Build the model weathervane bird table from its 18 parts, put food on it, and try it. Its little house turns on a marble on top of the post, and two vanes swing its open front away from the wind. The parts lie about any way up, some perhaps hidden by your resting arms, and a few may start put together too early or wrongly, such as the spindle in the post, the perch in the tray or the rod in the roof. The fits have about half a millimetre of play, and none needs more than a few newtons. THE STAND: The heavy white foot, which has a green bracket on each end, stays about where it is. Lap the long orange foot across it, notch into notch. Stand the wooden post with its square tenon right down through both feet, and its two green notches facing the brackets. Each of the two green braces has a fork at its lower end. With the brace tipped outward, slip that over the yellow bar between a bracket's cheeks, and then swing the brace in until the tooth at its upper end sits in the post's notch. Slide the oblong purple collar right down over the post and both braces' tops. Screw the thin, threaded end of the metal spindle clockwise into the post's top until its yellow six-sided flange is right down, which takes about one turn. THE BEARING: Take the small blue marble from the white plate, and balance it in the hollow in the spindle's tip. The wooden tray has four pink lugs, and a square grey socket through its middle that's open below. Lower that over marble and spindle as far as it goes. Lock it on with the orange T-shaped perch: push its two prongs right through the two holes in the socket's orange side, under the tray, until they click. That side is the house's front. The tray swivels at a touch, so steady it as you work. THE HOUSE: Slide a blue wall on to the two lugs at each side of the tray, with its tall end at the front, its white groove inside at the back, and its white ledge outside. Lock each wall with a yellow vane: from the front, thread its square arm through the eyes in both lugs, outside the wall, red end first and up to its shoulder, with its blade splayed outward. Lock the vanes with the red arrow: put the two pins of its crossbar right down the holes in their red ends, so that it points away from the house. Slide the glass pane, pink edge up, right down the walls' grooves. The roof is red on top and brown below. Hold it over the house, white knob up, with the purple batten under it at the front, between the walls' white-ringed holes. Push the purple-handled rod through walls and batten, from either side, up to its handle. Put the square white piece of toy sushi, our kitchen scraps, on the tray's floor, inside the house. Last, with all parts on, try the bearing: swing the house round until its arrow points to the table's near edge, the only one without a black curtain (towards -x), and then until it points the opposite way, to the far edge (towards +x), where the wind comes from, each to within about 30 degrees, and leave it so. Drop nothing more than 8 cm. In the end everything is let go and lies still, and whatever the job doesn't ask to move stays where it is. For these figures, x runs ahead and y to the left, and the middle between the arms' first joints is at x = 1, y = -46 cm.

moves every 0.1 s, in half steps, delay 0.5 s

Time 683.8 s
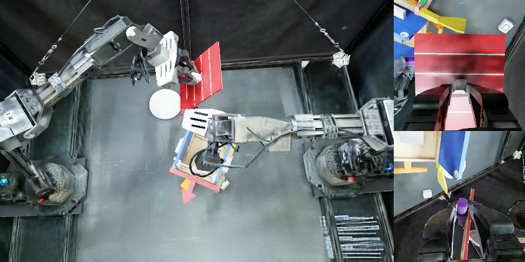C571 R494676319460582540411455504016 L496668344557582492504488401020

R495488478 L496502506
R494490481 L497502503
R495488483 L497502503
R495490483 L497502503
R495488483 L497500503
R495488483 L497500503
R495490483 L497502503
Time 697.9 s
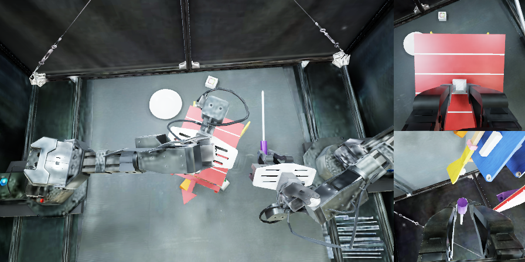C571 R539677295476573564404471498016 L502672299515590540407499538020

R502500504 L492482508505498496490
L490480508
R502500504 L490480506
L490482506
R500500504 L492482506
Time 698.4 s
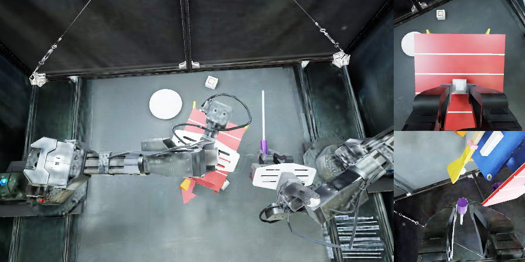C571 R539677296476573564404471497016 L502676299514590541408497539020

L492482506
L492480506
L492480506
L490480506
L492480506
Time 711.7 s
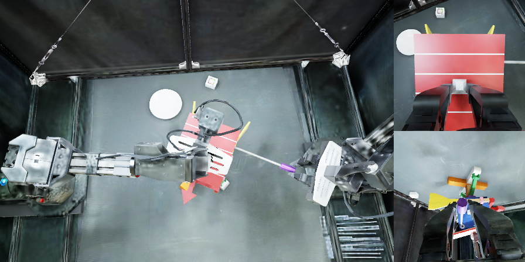C571 R558688286456587521460503408016 L500683299518589543407501537020

R497498497
R498498496
R497496497
R496498495
R496498495
R497496497
R498496494
R497496497
R497496497
R498496494
R498498494
R496498495
R496496495
R497498497
R498498494
R498498496
R498498494
R497498497
R496498495
R494496496
R491494495
R490494496
R490494496
R490492496
R491496495
R494496496
R497496497
R496496495
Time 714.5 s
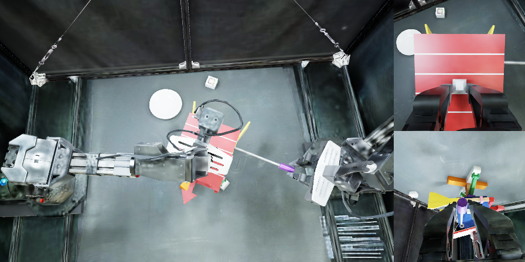C571 R557688286457588521460503408016 L500683299518589543407501537020

R496496495
R496496495
R496496495
R498496494
R496498495
R496498495
R497498497
R497498497
R498498494
R498498494
R498498494
R497498497
R498498496
R498498496
R498498496
R497496497
R497498497
R498498496
hold
R498498496
R498498496
R497498497
R495498498
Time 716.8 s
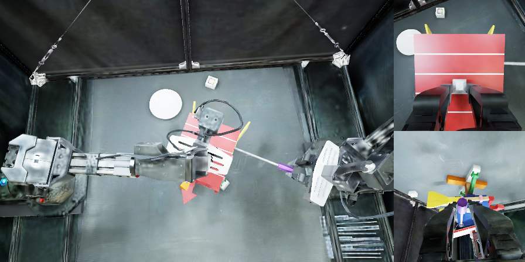C571 R557687286457588521460503408016 L500683299518589543407501537020

R493498499
R490498502
R487496501
R487498501
R486498502
R484498502 L502500495
R484498502
R487498501
R487498501
R484498502
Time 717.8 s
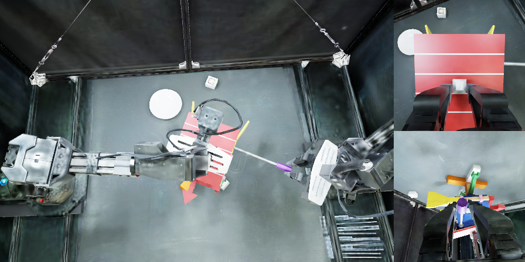C571 R555687287457588521460502408016 L500683300517589543407500537020

R484498502
R482496503
R482496503
R486496502
R486496502
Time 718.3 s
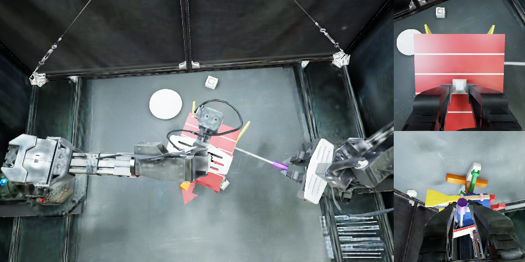C571 R553687288457588521460503408016 L500683299518589543407501537020

R484498502
R486496502
R489498500
R495498498
R497498497
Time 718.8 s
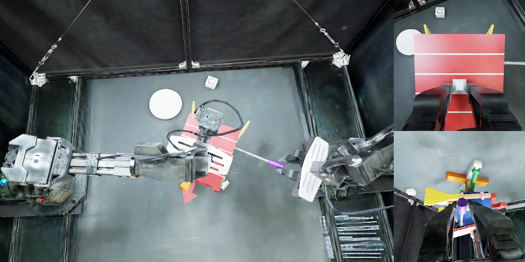C571 R550687289457588521460503408016 L500683299518589543407501537020

R497498497
R497498499
R497496497
R497496497
R495498498
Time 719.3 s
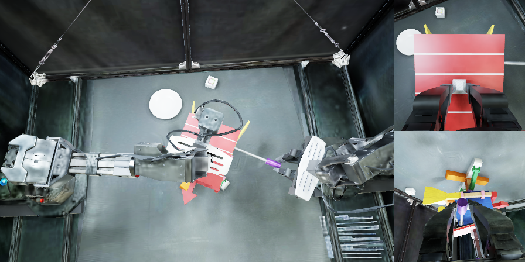C571 R549687289457588521460503408016 L500683299518589543407501537020

hold
R497498497
R497496499
R497498497
R497496497
hold
R497498497
R497498497
R497498497
R497498497
R497498497
R497496497
R497496497
R497498499
R497498497
R497498497
hold
R494498500
R490498502
R486498503
R485496506499498498490
R487496505
R487496505
R487500505
R487500505500498500490
R487498505
R485498506
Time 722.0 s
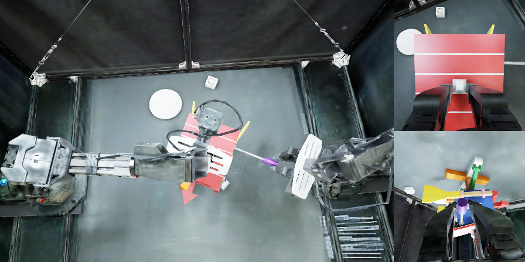C571 R546687290458588521461503408016 L500683299518589542407501537020

R484498504
R484500504
R484498504
R484498504
R484498504
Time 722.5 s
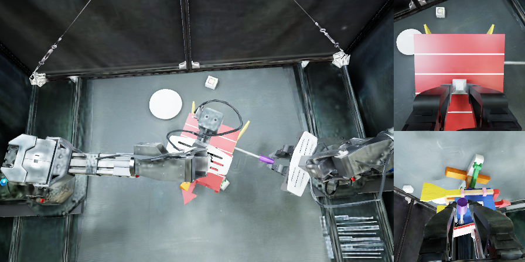C571 R544687292458588521462504408016 L500683299518589543407501537020

R482498503
R484498502
R484498504
R484498504
R484498504
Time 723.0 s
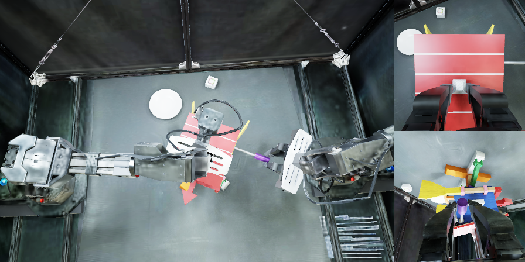C571 R541687293458588521462504408016 L500683299518589543407501537020

R484498504
R482498503
R482496503
R482496503
R484498504
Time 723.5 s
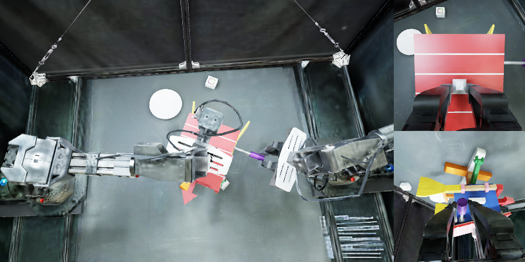C571 R538687294458589521462504408016 L500683299518589543407501537020

R486498502
R484496502
R482498503
R482496503
R484496502
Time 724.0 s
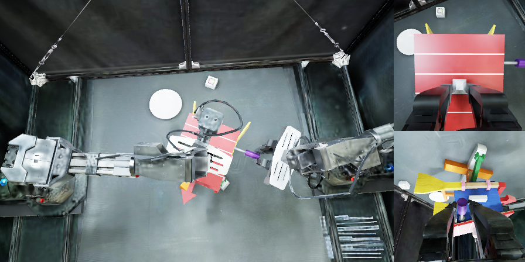C571 R534687296459589521462504408016 L500683299518589542407501537020

R484498502
R486498502
R487498501
R487498501
R486496502
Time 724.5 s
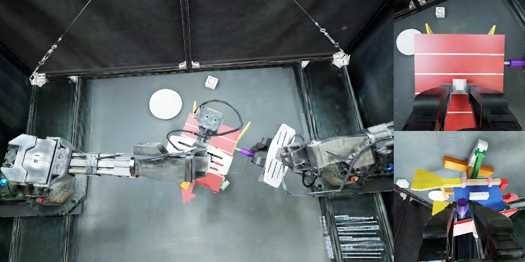C571 R531687297459589521462504408016 L500683299518589543407501537020

R486496502
R488498503
R487496501
R487496499
R487498501
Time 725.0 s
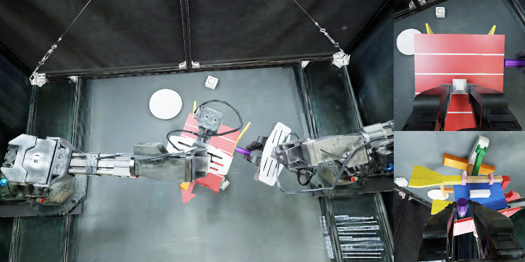C571 R529687298459589521462504408016 L500683299518589543407501537020

R487498501
R487498501
R500500500
R500500500500500500490
hold
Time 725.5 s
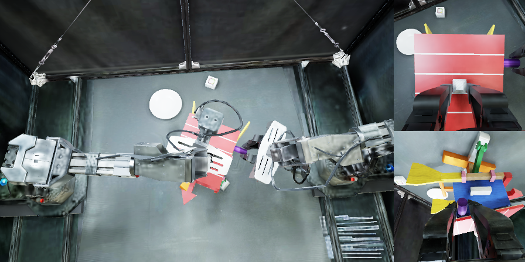C571 R526688299459589521462504408016 L500683299518589542407501537020

hold
R500500500
hold
R498498501
R496498500
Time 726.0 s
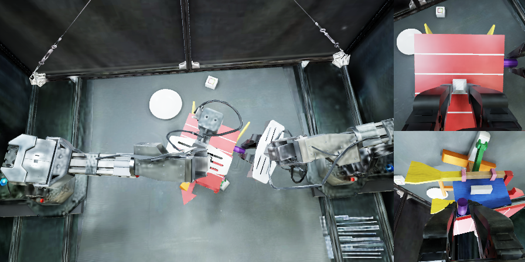C571 R525688299459589521462504408016 L500683299518589542407501537020

R494498502
R492498501
R492496501
R500500500
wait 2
R502500499
hold
R506500500
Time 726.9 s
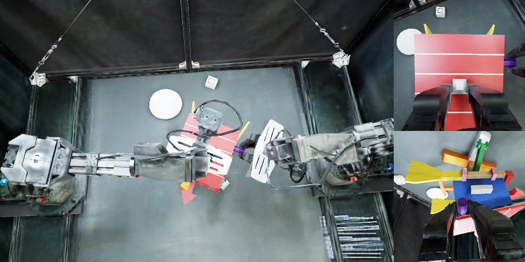C571 R525688299460589521462505408016 L500683299518589542407501537020

R508498499
R508498499500500500524
R506498500500500500524
R507498501500500500519
R504498500
R504498498
R504498500
R504498500
R504498500
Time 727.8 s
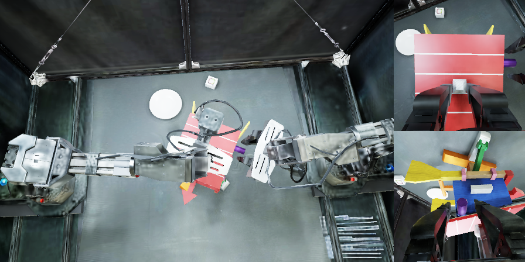C571 R525687299460589521462505408039 L500683299518589542407501538020

R504498500
R504498500
R504498500
R504498500
R504498500
R504498500
R504498500
R506500500
R504498500
R504500500
R504498500
R506500498
R504500500
R504498500
R504498500
R504498500
R504498500
R504500500
R504498500
R504500500
R504498500
R504498500
R504498500
R504498500
R517490495
R529482490
R544466486497502499527
R551456483495502498527
R536440504482508492516
R515428522469514487500
R501434545457522485500
R496448554452526483500
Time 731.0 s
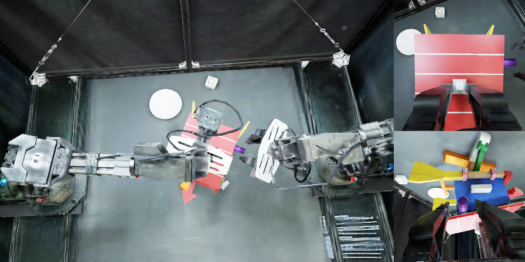C571 R529685299460589521462505408050 L500683299518589542407501537020

R492464555446532483500
R491476556442534485500
R490492560439540488500
R489502563436546492500
R487516564435552494500
